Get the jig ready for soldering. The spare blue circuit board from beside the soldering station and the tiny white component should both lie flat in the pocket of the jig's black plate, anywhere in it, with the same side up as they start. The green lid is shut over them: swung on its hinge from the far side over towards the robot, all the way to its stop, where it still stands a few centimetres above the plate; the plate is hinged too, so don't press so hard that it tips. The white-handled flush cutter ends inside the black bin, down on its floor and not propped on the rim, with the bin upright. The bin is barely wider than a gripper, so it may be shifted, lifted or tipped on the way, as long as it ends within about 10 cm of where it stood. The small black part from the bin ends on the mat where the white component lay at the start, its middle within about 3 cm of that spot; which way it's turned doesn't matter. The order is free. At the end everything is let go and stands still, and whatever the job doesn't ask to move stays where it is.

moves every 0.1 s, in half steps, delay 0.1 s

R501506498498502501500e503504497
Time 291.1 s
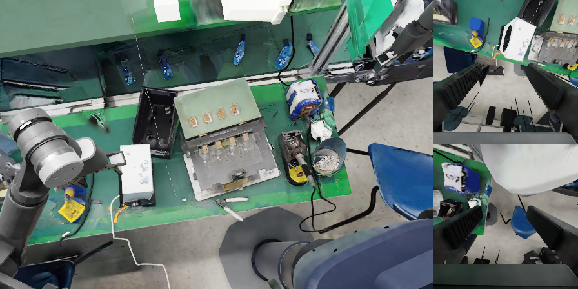C575 R626749370500600497592501539074e665728342 L437713280500600496592501539074e401682236

R505518490493508504500e514512492 L504504499
R512536484488520508500e529524483 L504504499
R519552478482528509500e542536473
R525564470476536511500e554542464
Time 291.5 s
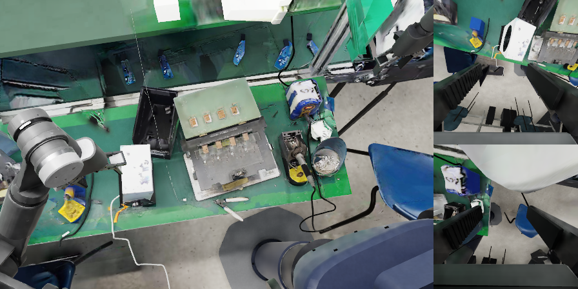C575 R627754368494600492596508528074e669732340 L437713280500600496592501539074e401682236

R529568464474542512500e562544457
R535566463472546512500e569544451
R538562460468552511500e574540445
R541554461467552509500e575534443
